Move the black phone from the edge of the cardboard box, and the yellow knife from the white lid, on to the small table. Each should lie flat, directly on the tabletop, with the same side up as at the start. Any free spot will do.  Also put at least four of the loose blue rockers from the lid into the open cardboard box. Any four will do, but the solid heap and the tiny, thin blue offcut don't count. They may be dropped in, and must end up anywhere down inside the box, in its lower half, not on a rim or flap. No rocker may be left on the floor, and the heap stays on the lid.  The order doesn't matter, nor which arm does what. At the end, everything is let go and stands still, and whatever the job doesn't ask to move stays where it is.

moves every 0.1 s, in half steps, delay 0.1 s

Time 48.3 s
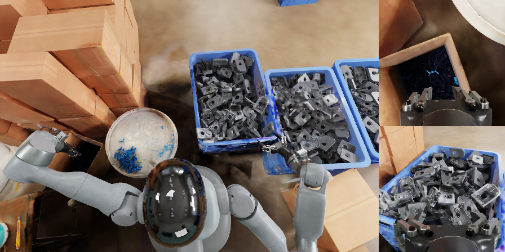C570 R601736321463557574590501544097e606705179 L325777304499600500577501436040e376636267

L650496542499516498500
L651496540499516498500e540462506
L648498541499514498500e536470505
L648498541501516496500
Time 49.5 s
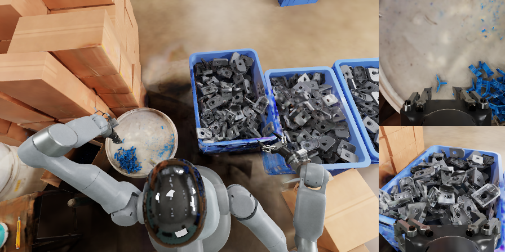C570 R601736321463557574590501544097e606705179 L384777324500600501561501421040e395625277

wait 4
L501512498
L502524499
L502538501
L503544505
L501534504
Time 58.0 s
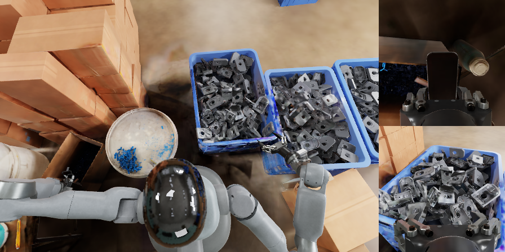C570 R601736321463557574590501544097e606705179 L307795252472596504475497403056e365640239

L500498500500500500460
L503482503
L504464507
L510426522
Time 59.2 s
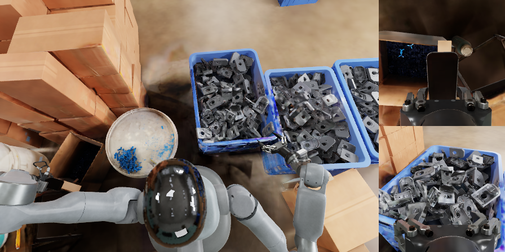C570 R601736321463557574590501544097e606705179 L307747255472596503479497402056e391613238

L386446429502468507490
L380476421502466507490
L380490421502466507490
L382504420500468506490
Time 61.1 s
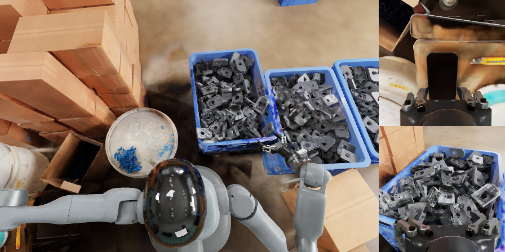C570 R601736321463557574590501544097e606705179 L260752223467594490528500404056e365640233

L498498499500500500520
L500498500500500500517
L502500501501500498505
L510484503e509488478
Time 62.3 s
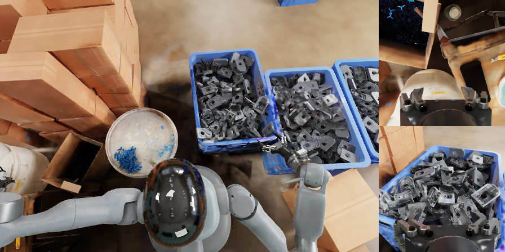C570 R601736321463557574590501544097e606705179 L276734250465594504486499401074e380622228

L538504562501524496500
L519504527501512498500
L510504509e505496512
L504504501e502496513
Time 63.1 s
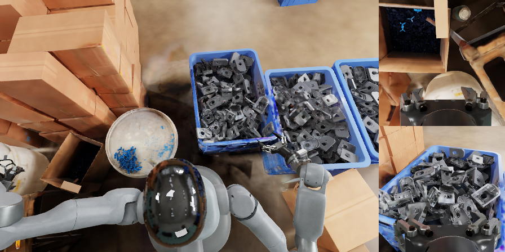C570 R601736321463557574590501544097e606705179 L281733261467594511471501404074e382620228

L503504497
L502506499
L502504499
hold
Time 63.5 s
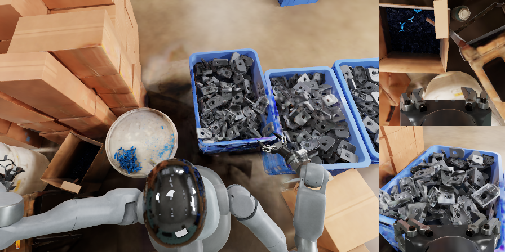C570 R601736321463557574590501544097e606705179 L281733261467594510471500404074e382620228

hold
hold
hold
hold
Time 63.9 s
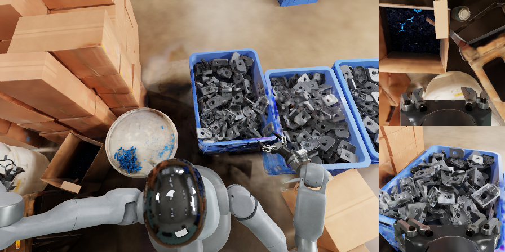C570 R601736321463557574590501544097e606705179 L282733261467594510471500404074e382620228

hold
hold
hold
hold
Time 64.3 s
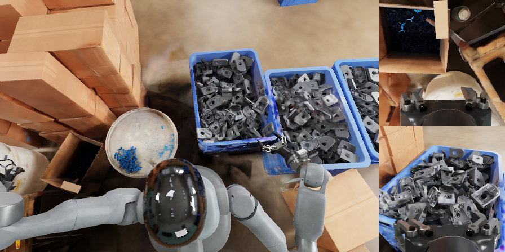C570 R601736321463557574590501544097e606705179 L282733261467594510471500404074e382620228

done
